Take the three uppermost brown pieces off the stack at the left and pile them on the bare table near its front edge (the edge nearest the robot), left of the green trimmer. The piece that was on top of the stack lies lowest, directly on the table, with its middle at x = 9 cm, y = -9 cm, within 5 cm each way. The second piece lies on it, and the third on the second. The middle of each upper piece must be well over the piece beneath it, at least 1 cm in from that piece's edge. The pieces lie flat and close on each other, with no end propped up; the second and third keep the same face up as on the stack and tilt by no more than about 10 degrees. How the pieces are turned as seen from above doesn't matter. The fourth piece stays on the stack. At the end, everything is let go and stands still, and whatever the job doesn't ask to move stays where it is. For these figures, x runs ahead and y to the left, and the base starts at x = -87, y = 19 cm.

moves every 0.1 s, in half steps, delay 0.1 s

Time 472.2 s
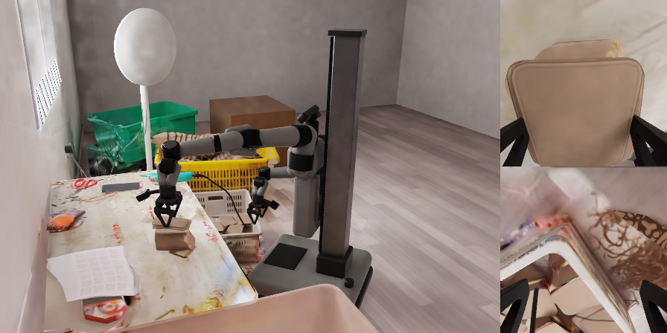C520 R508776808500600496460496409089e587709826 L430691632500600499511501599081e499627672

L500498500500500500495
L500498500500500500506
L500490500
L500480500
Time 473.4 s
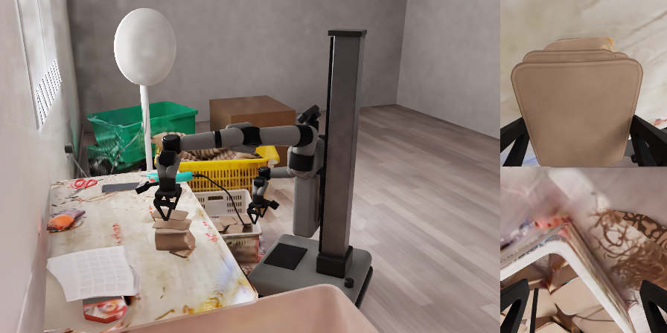C520 R508776808500600496460496409089e587709827 L430684633500600500511500599081e499626675

hold
hold
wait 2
L498494520500508500500
L495492539500518500500
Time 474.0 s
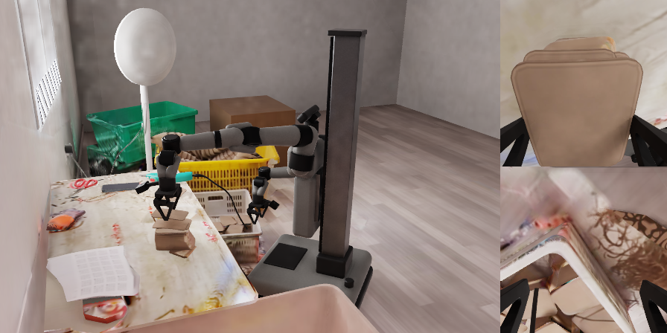C520 R508776808500600496460496409089e587709827 L430684633500600499512501599081e499625675

L490488561501526502500
L488488568501528502500
L492488556501524502500
L492492556501524502500
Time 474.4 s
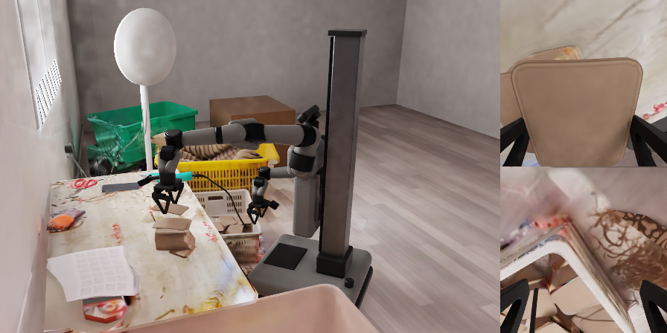C520 R508776808500600496460496409089e587709827 L428683645500600499529501596081e503622674

L490494563501528502500
L491494559500524500500
L491494559500524500500
L490498568501528502500
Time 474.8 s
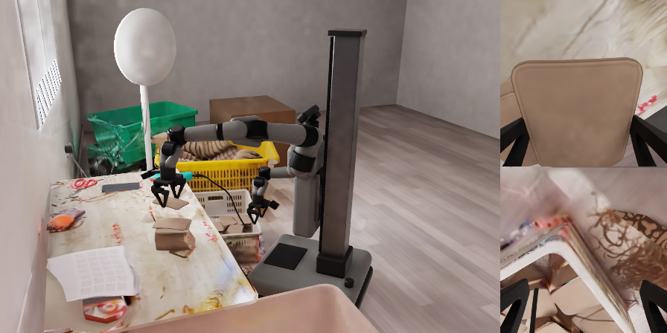C520 R508776808500600496460496409089e587709827 L427683656500600499545500589081e505619674

L490498563501526502500
L489496564501526502500
L488498568500530500500
L490498563500526500500
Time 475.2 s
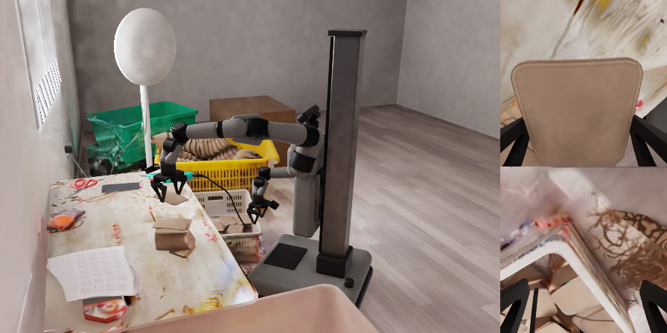C520 R508776808500600496460496409089e587709826 L425683668500600500560500580081e506618675

L490500568500526500500
L489500570501528502500
L490498563501526502500
L489498566501528502500
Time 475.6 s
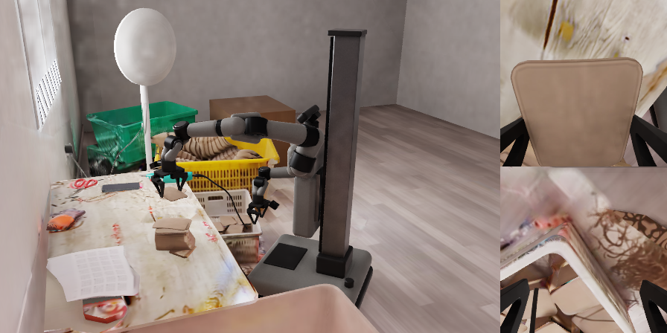C520 R508776808500600496460496409089e587709827 L423684681501600500574500567081e505617678

L488500568499530503500
L491502565501526502500
L489504570501526502500
L486504569500528500500
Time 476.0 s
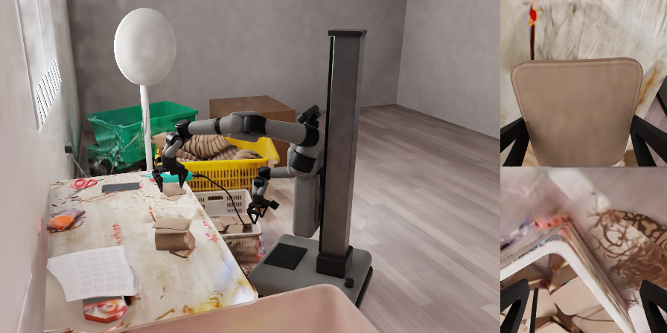C520 R508776808500600496460496409089e587709827 L421685693500600500585500552081e504617681

L490506561500526500500
L492510567500526500500e486506513
L491510569500528500500
L496512561502526499500
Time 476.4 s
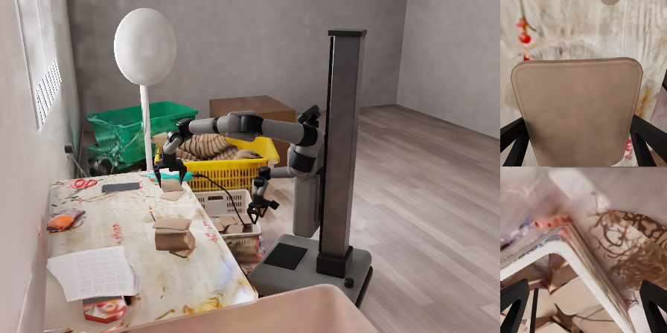C520 R508776808500600496460496409089e587709827 L419686706499600499594501535081e501618685

L495514563502526499500
L491512569500528500500
L493512564500526500500
L493516564500526500500
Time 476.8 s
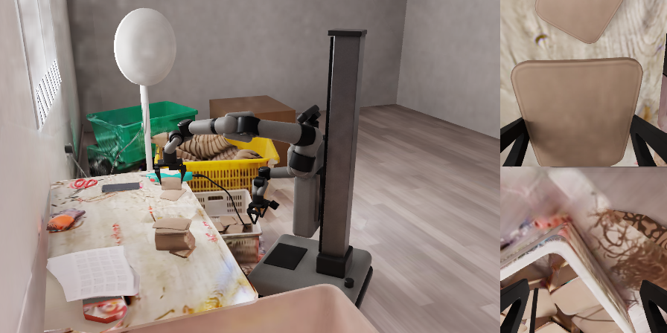C520 R508776808500600496460496409089e587709827 L417689717499600499598501520081e498619689

L489518566500528500500
L492518556502524499500
L496524561502526499500
L491530560500528500500
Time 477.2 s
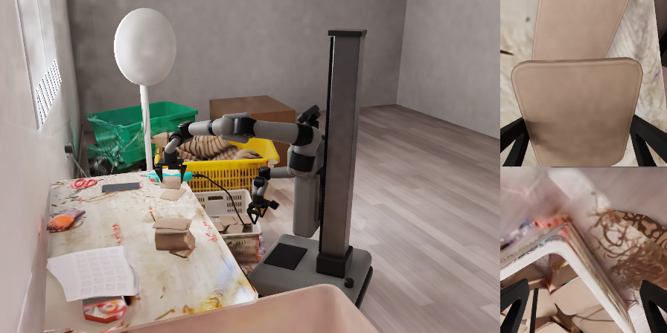C520 R508776808500600496460496409089e587709827 L416694730500600500600500499081e495622695

L491528554500524500500
L497534547502522499500
L496536537502520499500
L495536528500518500500
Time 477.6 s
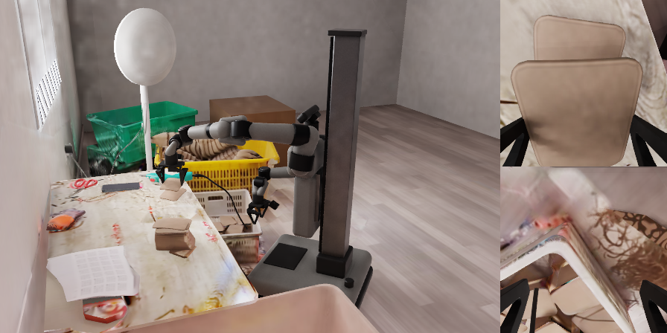C520 R508776808500600496460496409089e587709827 L415700740500600499598500481081e491626699

L495530524501514502500
L497522519503512501500e489516496
L498518510503510501500
L501518502502506499500
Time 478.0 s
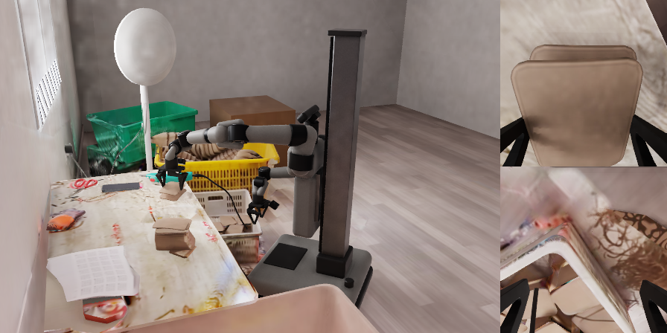C520 R508776808500600496460496409089e587709827 L414706744500600499596500472081e489630701

L500516500500504500500
L496510502
L496506502501504502500
L498508501
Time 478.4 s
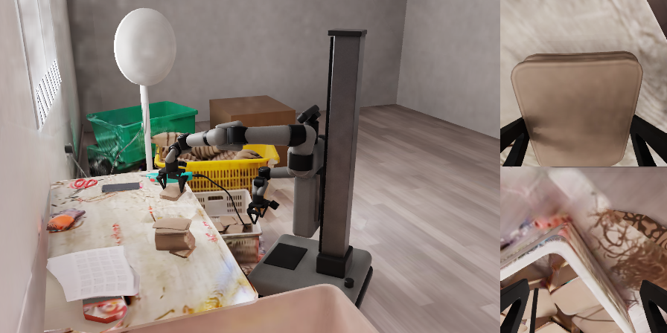C520 R508776808500600496460496409089e587709827 L414709744500600500595500469081e488632700

L498508501
L498508501
L498504501
L498502501
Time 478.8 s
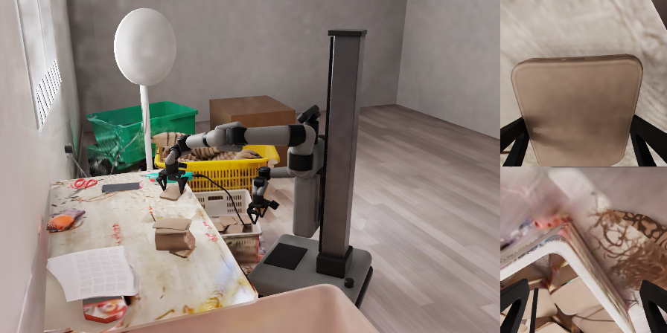C520 R508776808500600496460496409089e587709827 L414711744500600500595500468081e488632700

L498500501501500502514
L498500501501500502510
L498498501501500502507
L500498500
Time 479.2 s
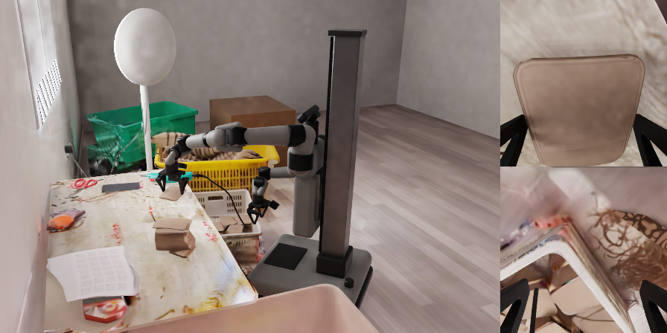C520 R508776808500600496460496409089e587709827 L414711744500600500595500468089e488633700

hold
hold
hold
hold
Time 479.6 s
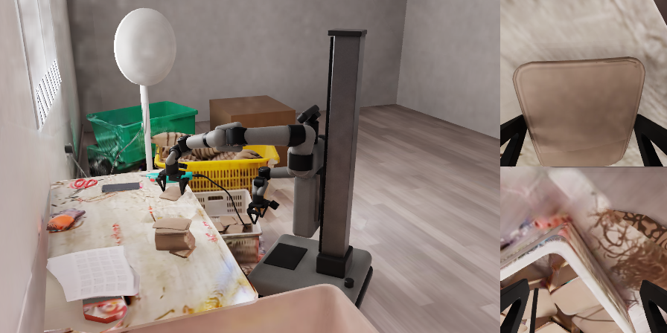C520 R508776808500600496460496409089e587709827 L414711745499600500595501467089e488632700

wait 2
L499486498
L499472498
L500452496500492500500
L501440493500482500500
L506430473502472499500
L509424455502466499500
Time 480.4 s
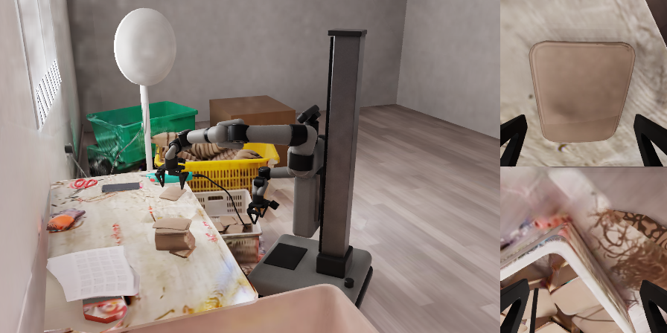C520 R508776808500600496460496409089e587709827 L414703743499600500597501476089e490629699

L508434438500464500500
L508452433500468500500
L510468448501476497500
L511474445501474497500
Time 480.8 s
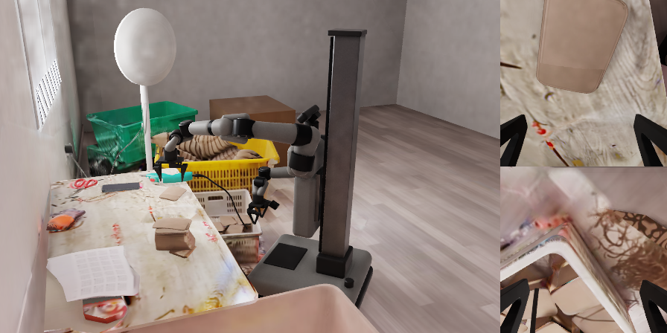C520 R508776808500600496459496409089e587709826 L415692732498600500600502498089e494622694

L512476438500472500500
L509476441500476500500
L507478440500474500500
L511480436502472499500
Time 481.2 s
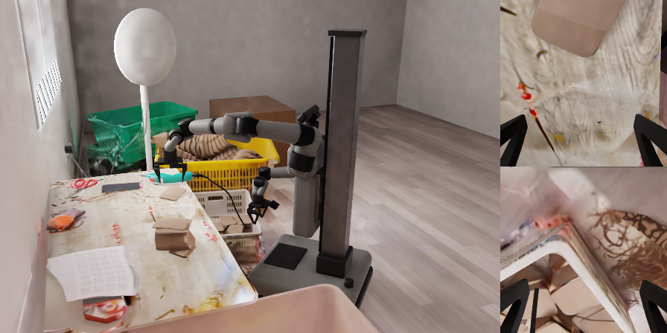C520 R508776808500600496459496409089e587709826 L417689721499600499599501514089e497620690

L510484443502476499500e513494466
L508484438501474502500
L509484435500472500500
L510488443500476500500
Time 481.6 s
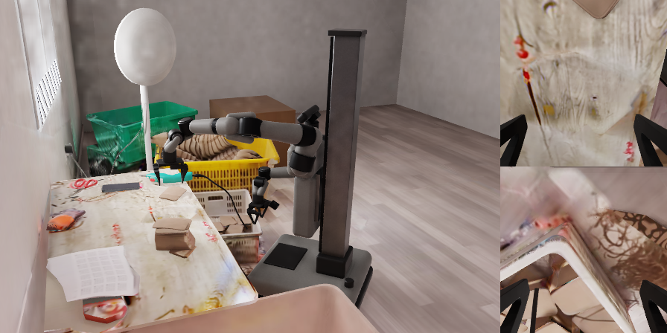C520 R508776808500600496460496409089e587709826 L419686707499600499594501534089e500619683

L509488441500474500500
L511486434503470501500
L509488440503474501500
L509488435500474500500
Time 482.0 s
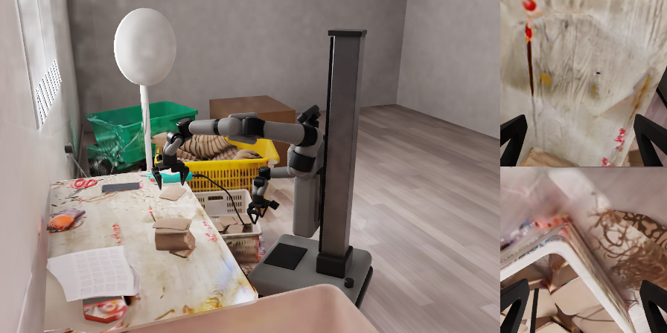C520 R508776808500600496459496409089e587709826 L421684695500600500586501551089e503618679

L510488432500472500500
L509490441502476499500
L510490437501474502500
L511492434500470500500
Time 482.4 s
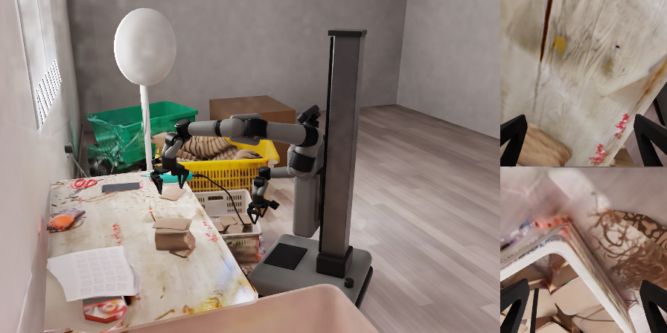C520 R508776808500600496459496409089e587709826 L423683682500600499576501565089e505618675

L509492440500474500500
L510494437502474499500
L512494433502470499500
L512496438502472499500
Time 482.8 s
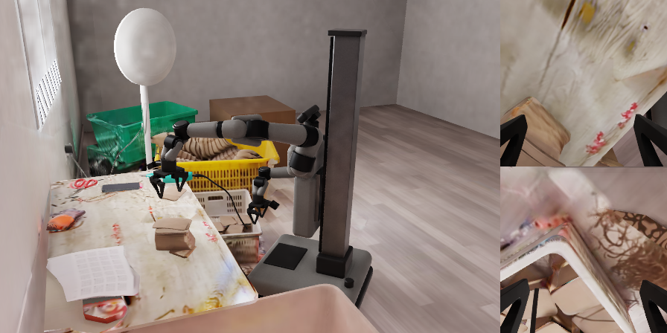C520 R508776808500600496459496409089e587709826 L424681670499600499562502578089e506618673

L512500438502474499500
L511500436502472499500
L511500441502474499500
L510500439502474499500
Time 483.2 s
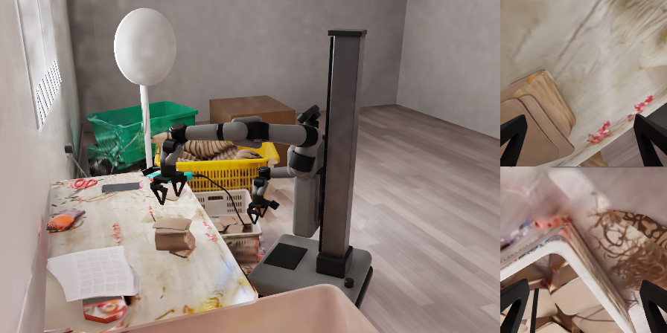C520 R508776808500600496459496409089e587709826 L427681657499600499546502589089e506620671

L511500436502472499500
L509500441500474500500
L508502448502478499500
L507506456502480499500
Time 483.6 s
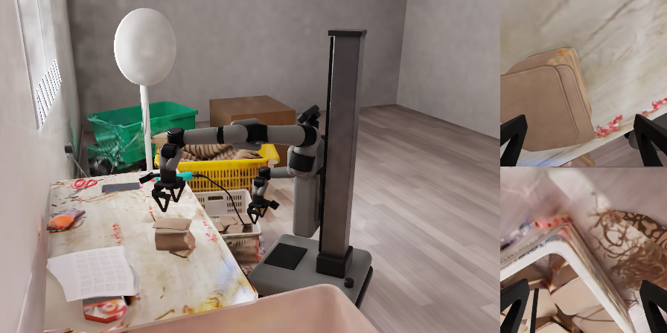C520 R508776808500600496459496409089e587709826 L428682645500600498531502595089e505621670

L507506460502484499500
L504504470502488499500
L503500477500490500500
L499504487501494502500
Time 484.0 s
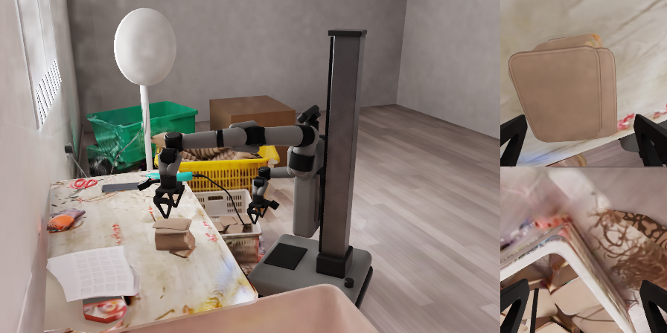C520 R508776808500600496460496409089e587709826 L431683635500600499518501598089e503624670

L497508493503494501500
L500508489502494499500
L502506490
L499504498501498502500
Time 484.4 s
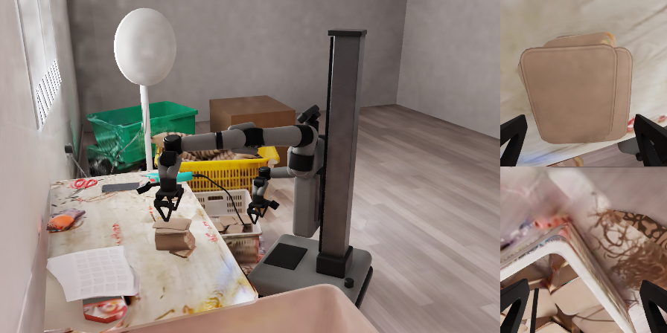C520 R508776808500600496459496409089e587709826 L431685632500600499514501599089e502625671

L498504496501496502500
L500504496e491502510
L501504493
L497498497500498500500
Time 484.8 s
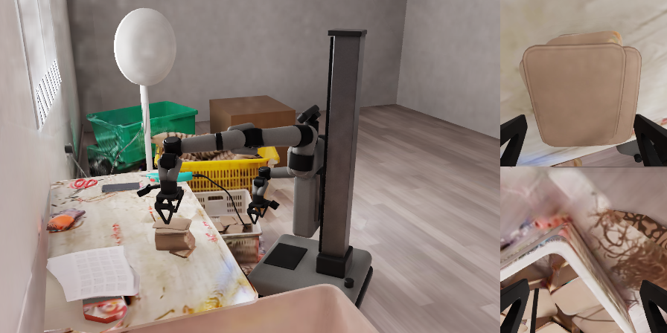C520 R508776808500600496459496409089e587709826 L432686630500600499511501599089e501626671

L493496505
L494498507
L498498505
L498498505
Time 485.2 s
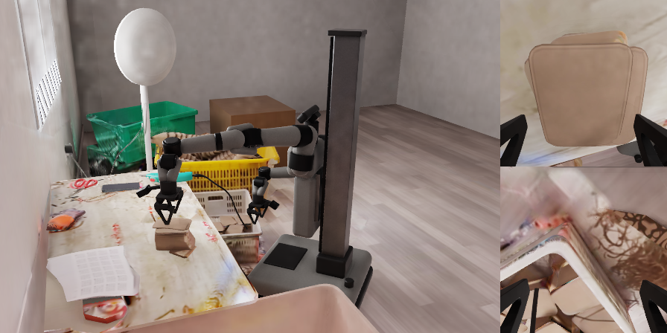C520 R508776808500600496460496409089e587709826 L431686630500600498511502599089e500626672

L498496505
L498496505
L499498503
hold
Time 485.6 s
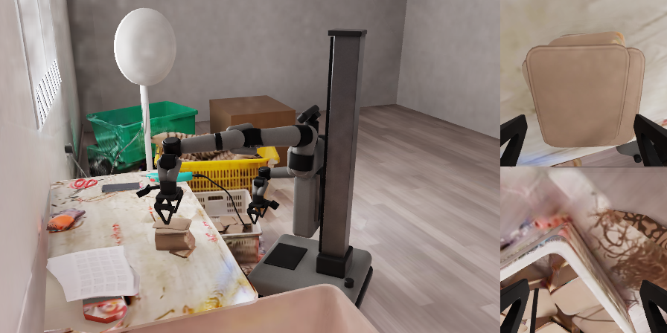C520 R508776808500600496460496409089e587709826 L431686630500600499511501599089e500626672

hold
L500506500
L497512499
L499516498
L501518497
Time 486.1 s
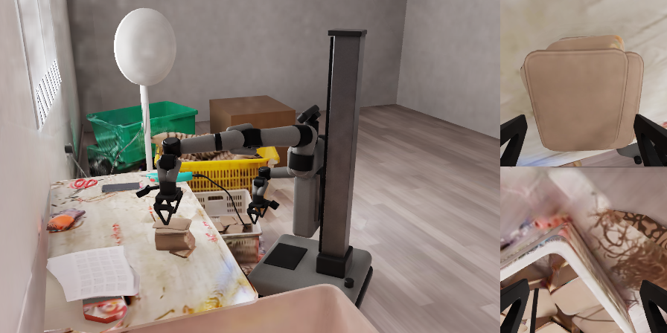C520 R508776808500600496460496409089e587709826 L430687631500600499511501599089e500626672

L501510497
L504508498
L502508499
L501510497
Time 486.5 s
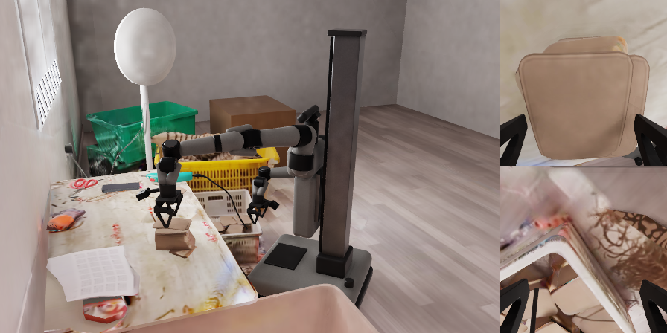C520 R508776808500600496460496409089e587709826 L430690631500600499511501599089e500627671

L501508497
L503508497
L501510497
L501508497
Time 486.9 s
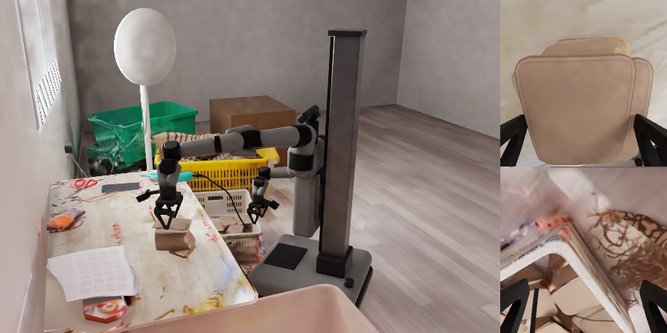C520 R508776808500600496460496409089e587709826 L430691631500600499511501599089e500628671

hold
hold
hold
hold
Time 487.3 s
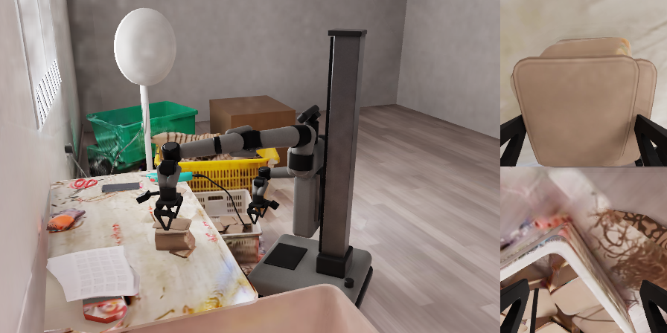C520 R508776808500600496460496409089e587709826 L430692630500600499511501599089e499628671

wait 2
L500498500500502500495
L500498500500502500495
L500496500500500500492
L502496499500500500492
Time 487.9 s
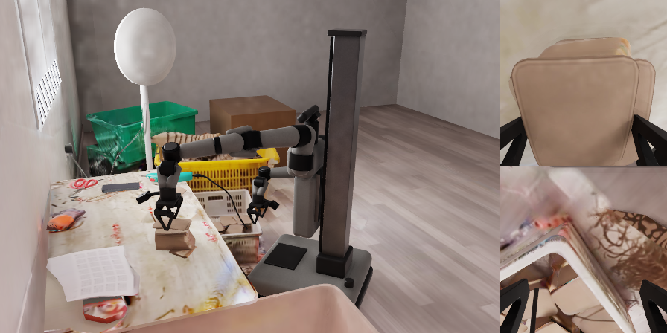C520 R508776808500600496460496409089e587709826 L430692631500600499512501599083e500628670

L500498500500500500492
L500498500500500500492
L502498499500500500495
L500498500500500500506
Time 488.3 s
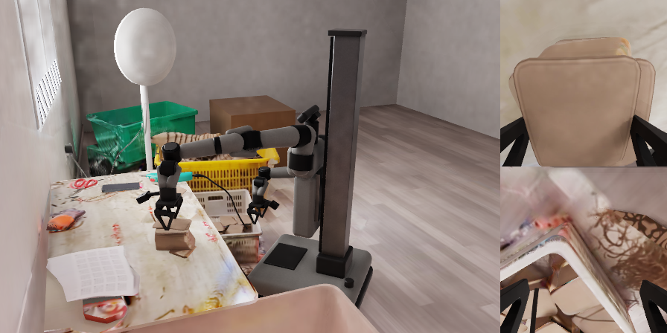C520 R508776808500600496460496409089e587709826 L430692631500600499512501599081e500628670

L500488500
L500480500
L500460500
L498448501
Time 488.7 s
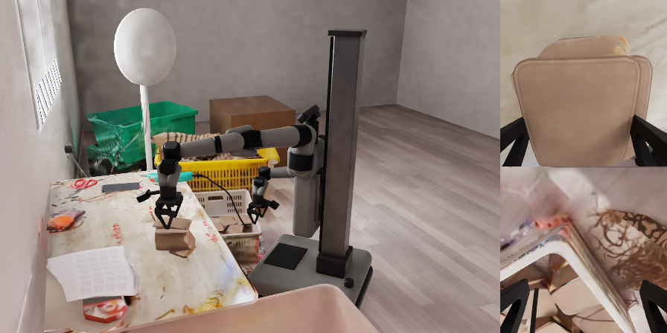C520 R508776808500600496460496409089e587709826 L431690630500600500512500599081e500627671

L496464502
L497486503
hold
hold
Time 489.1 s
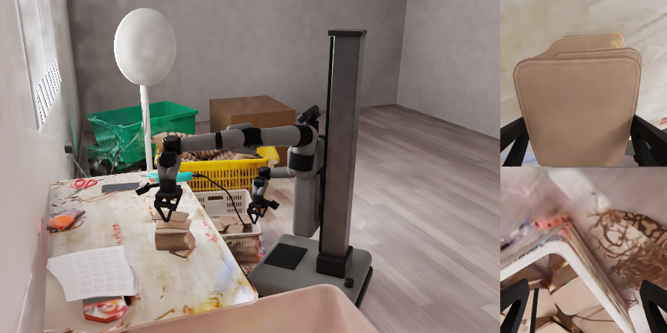C520 R508776808500600496460496409089e587709826 L431684630500600499511501599081e500626672

L496496521500508500500
L494494542500518500500
L490490563501526502500
L490486568501528502500
L493488553500522500500
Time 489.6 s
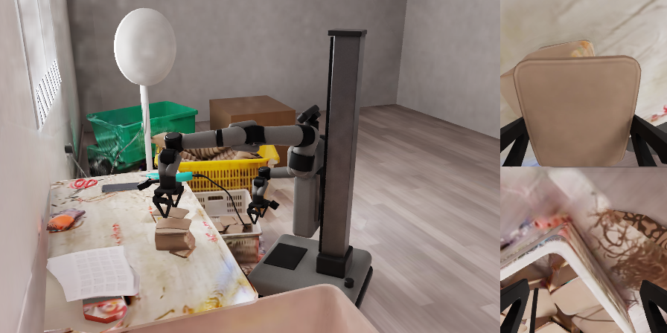C520 R508776808500600496460496409089e587709827 L429684640500600499525501597081e503623671

L491492554500524500500
L489494564500528500500
L490494561501526502500
L490494561499526503500
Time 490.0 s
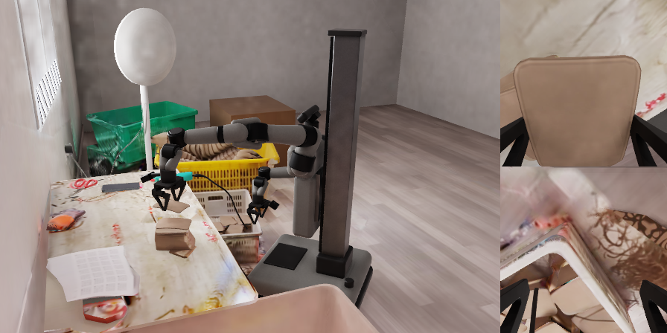C520 R508776808500600496460496409089e587709827 L428683652500600500541500591081e506620671

L489498566498528501500
L491498560500524500500
L489498564500526500500
L487498567500528500500
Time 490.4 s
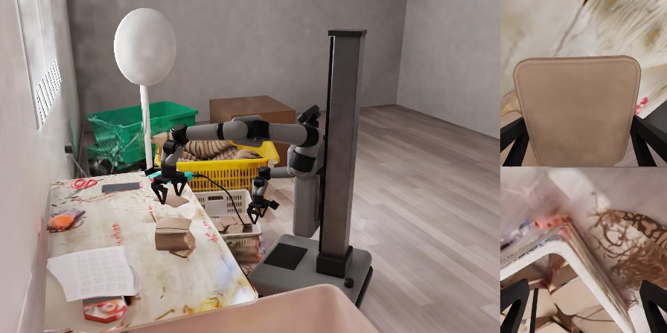C520 R508776808500600496460496409089e587709827 L426683664500600500557500582081e506619673

L490498561498526501500
L491500565500526500500
L488500568501528502500
L490500561498526501500
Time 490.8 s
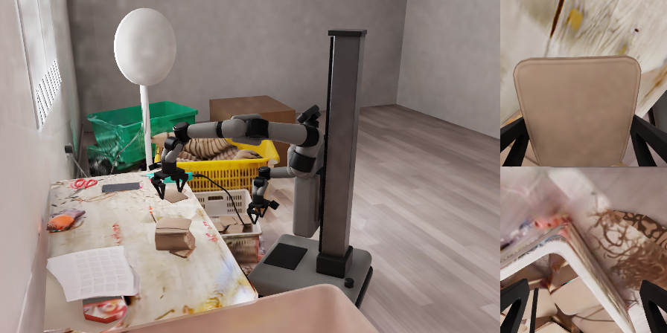C520 R508776808500600496460496409089e587709827 L424684676500600500571500571081e506618675

L489500564498528501500
L486500569501530502500
L489502566500526500500
L491504565500526500500
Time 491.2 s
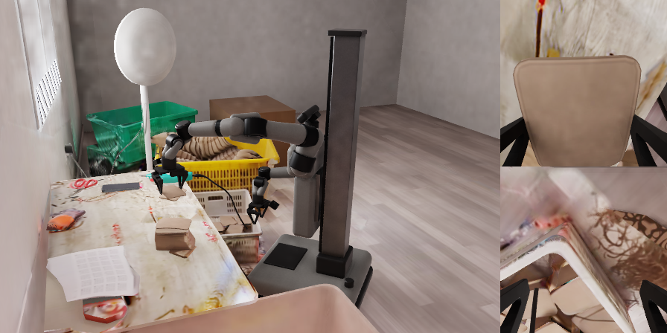C520 R508776808500600496460496409089e587709827 L422685687500600500582500557081e505618678

L492506571500528500500
L493506564500526500500
L492508567499526498500
L491510569499528498500
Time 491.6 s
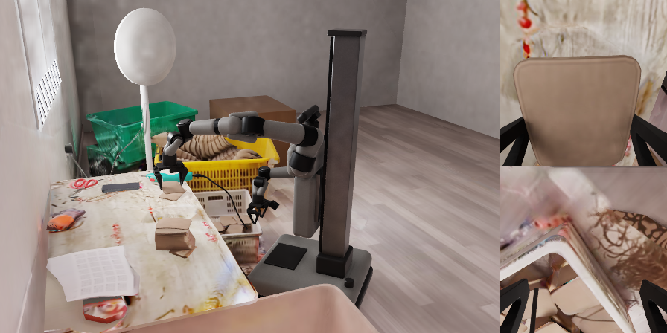C520 R508776808500600496460496409089e587709827 L420686702499600500592501540081e502618682

L491510565500526500500e483508516
L492510562500526500500e482510514
L493514564499528498500
L492516558499524498500
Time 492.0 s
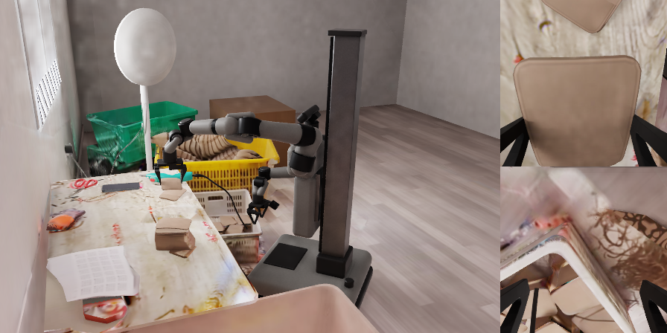C520 R508776808500600496460496409089e587709827 L418688714499600500598501522081e499619686

L492516567502526499500
L489516566500528500500
L491516554499524498500
L495524559499526498500
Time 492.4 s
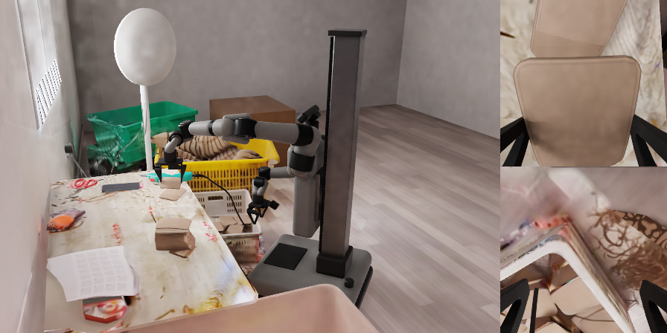C520 R508776808500600496460496409089e587709827 L416692727499600500600501503081e495622691

L492528562500528500500
L493528555500524500500
L494536546500522500500
L493538534500522500500
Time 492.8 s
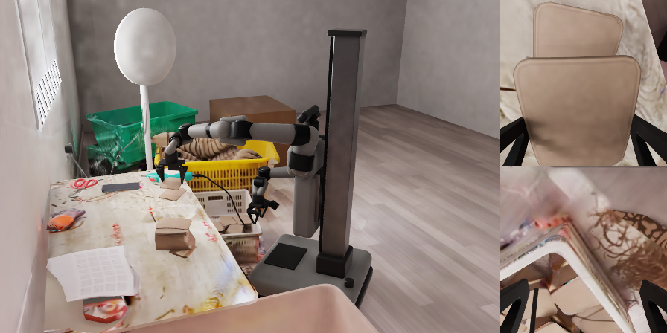C520 R508776808500600496460496409089e587709827 L415697738500600500599500485081e492626697

L494538527500518500500
L495528524500514500500
L496522515501510502500
L497520508501508502500
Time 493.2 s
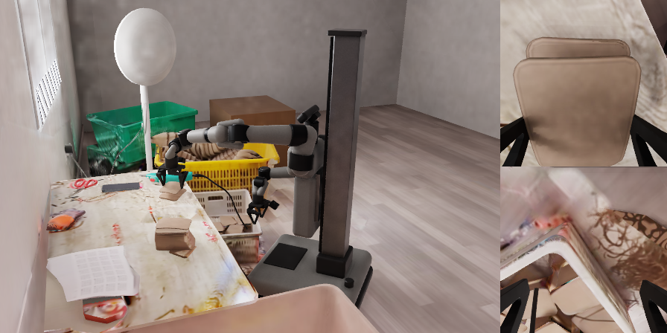C520 R508776808500600496460496409089e587709827 L414704743500600500596500474081e489630699

L497518503500508500500
L499514503500506500500
L498512501500504500500
L497508503
